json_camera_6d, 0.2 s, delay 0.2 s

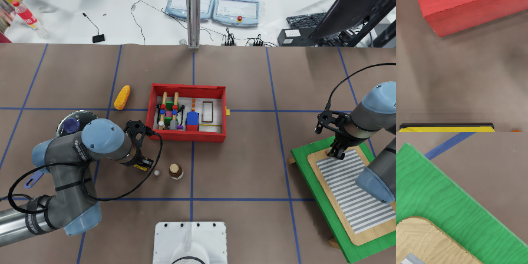R 492 67 680, 20 47 86, 51 -80 31, 37. L -217 115 703, -1 36 93, 94 33 -12, 43. Camera 788, 1 -36 -93
{"right": {"position": [0.492, 0.067, 0.680], "rotation": [-0.837, -0.373, 0.401, 0.508, -0.802, 0.315], "gripper": 0.037}, "left": {"position": [-0.217, 0.115, 0.703], "rotation": [0.347, -0.876, 0.336, 0.938, 0.327, -0.116], "gripper": 0.043}}

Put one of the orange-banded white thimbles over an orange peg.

{"right": {"position": [0.494, 0.069, 0.686], "rotation": [-0.836, -0.372, 0.403, 0.508, -0.802, 0.314], "gripper": 0.037}, "left": {"position": [-0.217, 0.115, 0.703], "rotation": [0.347, -0.875, 0.336, 0.938, 0.327, -0.116], "gripper": 0.003}}
